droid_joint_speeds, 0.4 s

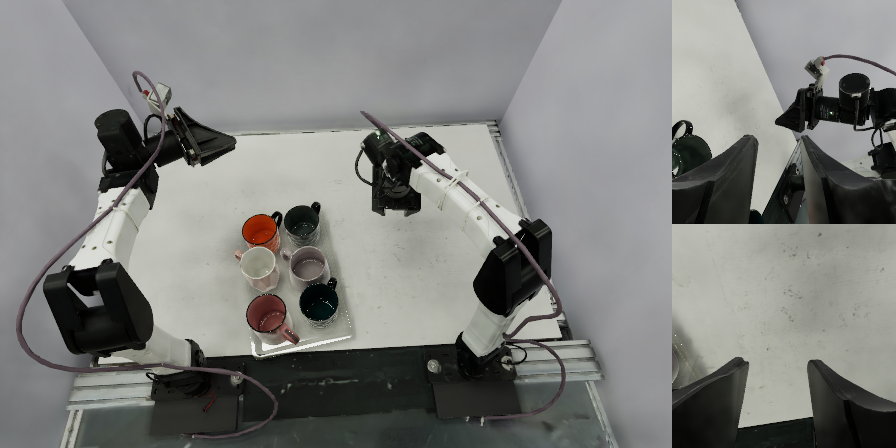R joints 29 100 96 -70 17 33, 322 -159 185, 37 -13 -92, -12 -99 9, 42. L joints 8 91 75 8 65 -54, 409 195 344, 53 -84 -7, -37 -31 88, 31. Camera -139 -7 919, 51 -2 -86, -5 -100 -1

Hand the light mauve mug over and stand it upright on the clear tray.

[-0.04, 0.00, 0.01, -0.02, 0.00, 0.00, 0.50, 0.00, 0.00, 0.00, 0.00, 0.00, 0.00, 0.62]
